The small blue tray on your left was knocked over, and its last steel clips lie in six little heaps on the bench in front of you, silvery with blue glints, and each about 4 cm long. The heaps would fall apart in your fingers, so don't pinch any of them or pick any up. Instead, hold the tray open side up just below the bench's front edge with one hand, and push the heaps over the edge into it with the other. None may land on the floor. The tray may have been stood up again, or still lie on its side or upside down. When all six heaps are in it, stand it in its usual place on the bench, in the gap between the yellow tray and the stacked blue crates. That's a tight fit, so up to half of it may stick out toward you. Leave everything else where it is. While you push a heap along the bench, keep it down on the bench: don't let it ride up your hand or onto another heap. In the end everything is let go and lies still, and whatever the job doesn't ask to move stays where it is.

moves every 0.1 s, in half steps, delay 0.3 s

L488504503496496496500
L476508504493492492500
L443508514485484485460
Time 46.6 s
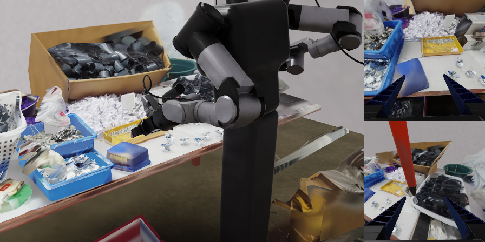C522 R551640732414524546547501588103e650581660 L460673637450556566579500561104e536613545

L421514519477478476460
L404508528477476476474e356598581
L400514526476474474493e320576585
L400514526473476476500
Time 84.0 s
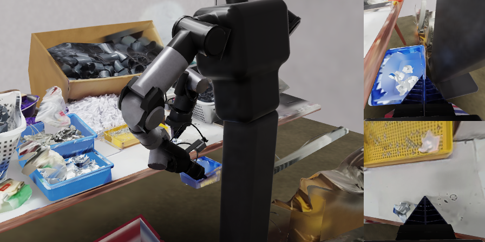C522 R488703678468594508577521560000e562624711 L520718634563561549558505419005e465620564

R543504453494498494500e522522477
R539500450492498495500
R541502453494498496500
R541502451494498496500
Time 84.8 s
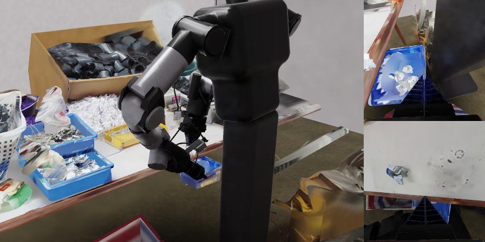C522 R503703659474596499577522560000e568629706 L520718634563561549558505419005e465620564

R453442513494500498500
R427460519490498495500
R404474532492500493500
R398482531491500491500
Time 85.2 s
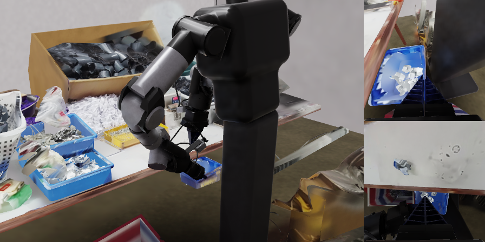C522 R504696657477597496577521561000e565628706 L520718634563561549558505419005e465620564

R414486529492500493500
R438490524494500496500
R469496512
R490500507
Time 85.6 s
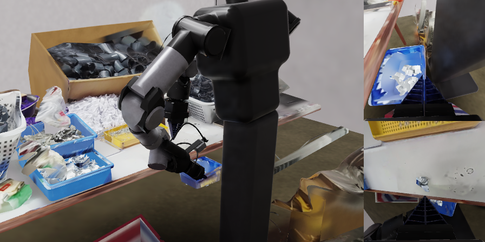C522 R485690661482598488576521561000e552623705 L520718634563561549558505419005e465620564

hold
hold
hold
R491512513506500494500 L491498491
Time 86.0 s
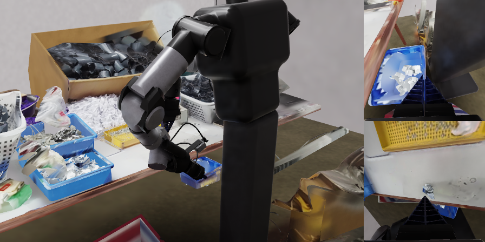C522 R479689663483598486577522561000e546620704 L520718634563561549558505419005e465619564

R482522527511500489500 L481498485500498502497
R482540531511502487500 L462500469498494502497
R484556529509502489500 L453500459500492500497
R495558518505500492500e475488484 L456502463498492502497
R501554508e486492493 L470502474498492500497
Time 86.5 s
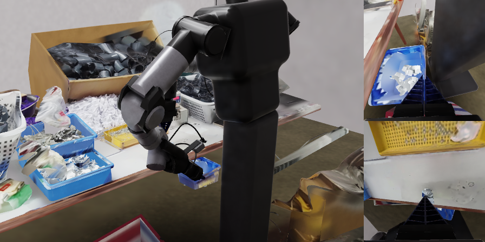C522 R477692666488599490577515562000e542618702 L518718632562561549559506419005e466618562

R514532495 L487498491
R525512478 L494502496
R533504462
R537502456
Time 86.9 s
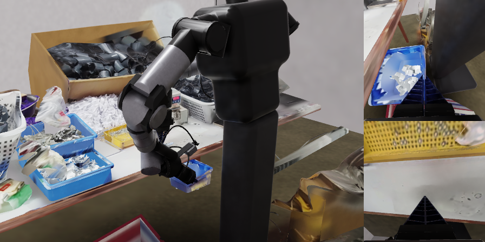C522 R475703669492599493578511562000e538616698 L511718626559561552562506422005e467616556

R539502454
R541502455e512506507
R541502455e508504507
R537502456
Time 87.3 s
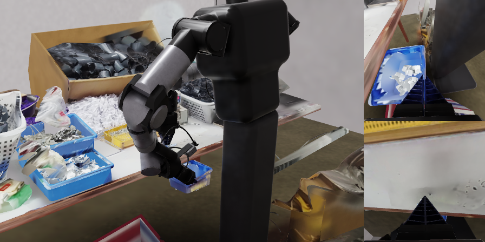C522 R481704661492599493578510561000e540619698 L511718626559561552563506422005e467616556

R537502456
R539502454
R526490470
R517480483
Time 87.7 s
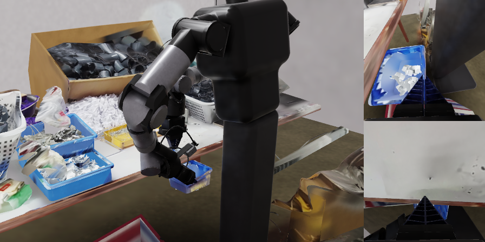C522 R489704652492599493578510561000e542620698 L511718626559561552563505422005e467616556

R508454505500500502500
R503432520e495472546
R511438551495496510500e523470574
R521452578493490514500
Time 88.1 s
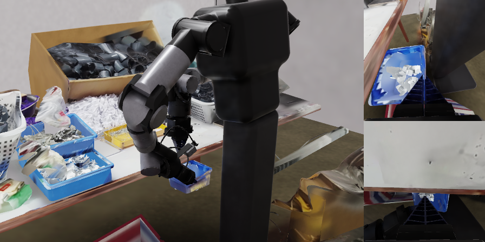C522 R494700647493599493578510562000e544621699 L510718626559561552563505422005e467616556

R532460588493492512500
R531458582491492513500
R528468566491494511500
R521476549493496508500
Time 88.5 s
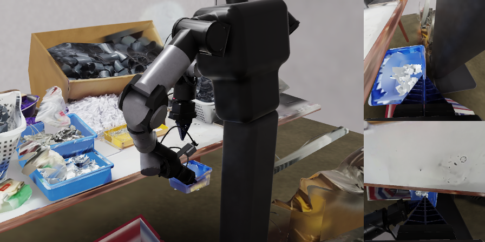C522 R497689659487599490575517564000e551616713 L510718626559561552563505422005e467616556

R513488523
R504498506e512506499
R502500496e504510494
hold
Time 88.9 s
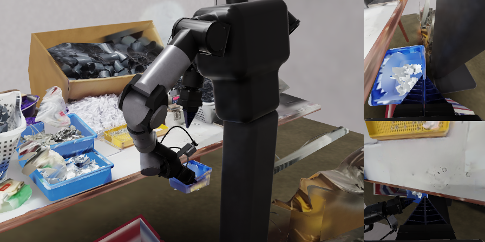C522 R502683672480597484570525567000e564611725 L510718626559561552563505422005e467616556

hold
hold
hold
L499502484502500502497
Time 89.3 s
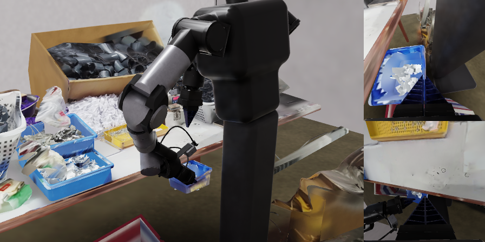C522 R502682672480597484570526567000e565612725 L510718626559561552563505422005e468615555

L500504470
L500494444502498504497
L494480433506498506497
L488450441504494502497
L481426459502490500497
L476410474502482502497
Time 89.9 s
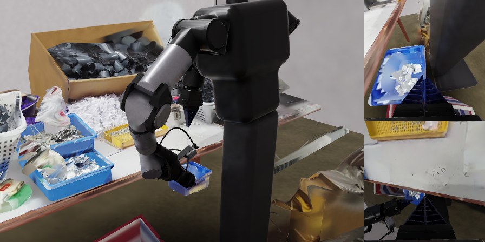C522 R502683672480597484570525567000e566612725 L509717618557562554563510423005e470612550

L479406479502476502497
L477416490502466502497
L470430502502454500497
L459456519502446500497
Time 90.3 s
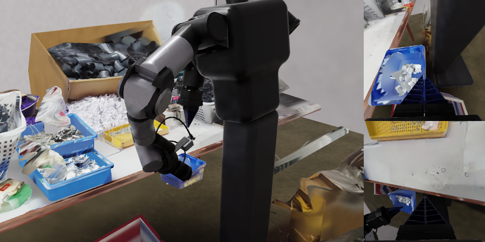C522 R502683672480597484570526566000e566612725 L504701610550562561570513430005e472597538

L446478535500440500497
L437484544500438500497
L435484546500438500497
L431486550500440500497
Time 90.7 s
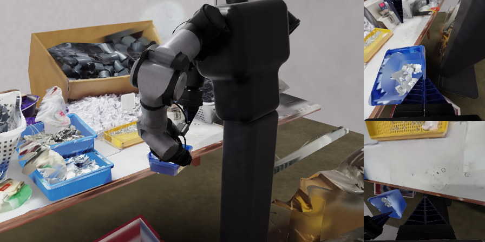C522 R502683672480597484570526566000e566612725 L495689613524561575590514459005e482587529

L427486551502440500497
L426488557502446500497
L428492563502452500497
L429492574502460500497
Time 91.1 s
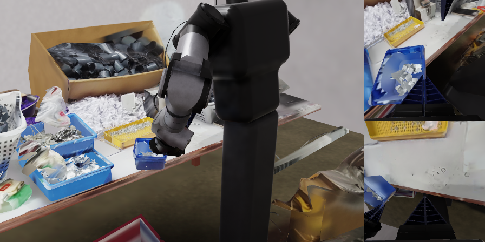C522 R502683672480597484570526566000e566612725 L480687623488562578599515504005e499593527

L433494574502464500497
L433494574502466500497e535596574
L433496572502466500497e540596589
L427498567502468500497
